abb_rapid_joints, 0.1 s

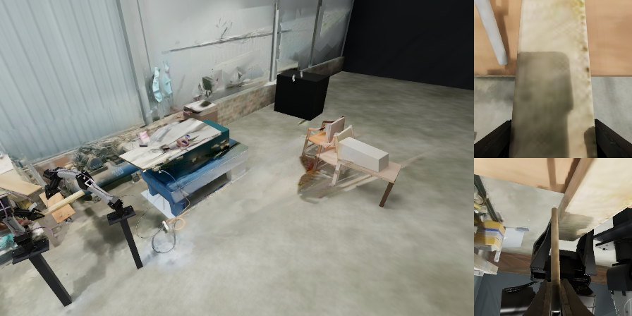R joints 45 138 142 -72 -38 114, 309 140 908, -22 64 -73, -90 -43 -11, 6. L joints 7 83 42 -39 47 78, 255 217 811, 19 -71 -67, -97 -26 -1, 54. Camera -1772 -298 2214, 70 -48 -53, -57 -82 0
T_ROB_R: MoveAbsJ [44.7,138.5,142.2,-71.8,-37.7,114.0], vmax, fine, tool0;
T_ROB_R: g_MoveTo 5.8;
T_ROB_L: MoveAbsJ [6.8,83.1,41.7,-39.4,47.2,78.0], vmax, fine, tool0;
T_ROB_L: g_MoveTo 54.2;

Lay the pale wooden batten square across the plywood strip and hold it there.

T_ROB_R: MoveAbsJ [44.7,138.5,142.2,-71.7,-37.6,114.1], vmax, fine, tool0;
T_ROB_R: g_MoveTo 0.0;
T_ROB_L: MoveAbsJ [6.7,83.4,41.6,-40.2,45.7,78.1], vmax, fine, tool0;
T_ROB_L: g_MoveTo 41.9;
